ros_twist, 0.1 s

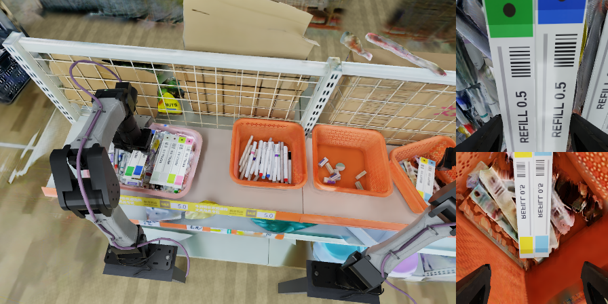R 325 -624 147, 9 -3 -100, -31 -95 0, 67. L 301 359 129, -5 -1 -100, -5 -100 1, 51. Camera -85 47 909, 47 3 -88, 10 -99 2

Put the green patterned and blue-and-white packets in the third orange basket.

right_twist: {linear: {x: 0.000, y: 0.000, z: 0.000}, angular: {x: 0.00, y: 0.00, z: 0.00}}
right_gripper: {position: 0.068}
left_twist: {linear: {x: 0.000, y: 0.006, z: -0.001}, angular: {x: 0.00, y: 0.00, z: 0.00}}
left_gripper: {position: 0.045}
